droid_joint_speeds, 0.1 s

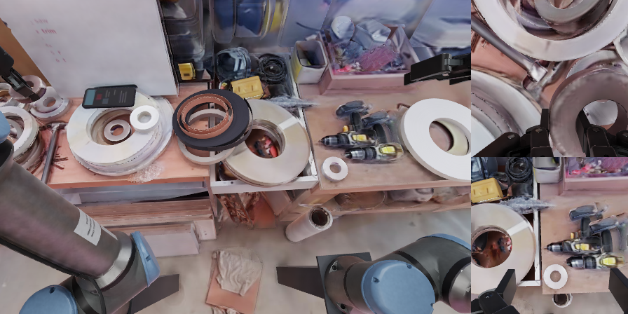R joints -73 -55 -112 -76 82 16, 377 -406 411, 46 0 -89, -2 -100 -1, 87. L joints -56 -113 -89 -69 90 -97, 597 584 148, -1 -1 -100, 76 65 -1, 27. Camera 73 3 762, 41 -6 -91, -7 -100 3

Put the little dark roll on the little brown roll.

[0.00, 0.00, 0.00, 0.00, 0.00, 0.00, 0.00, -0.23, 0.50, -0.64, 0.13, 0.00, -0.22, 1.00]
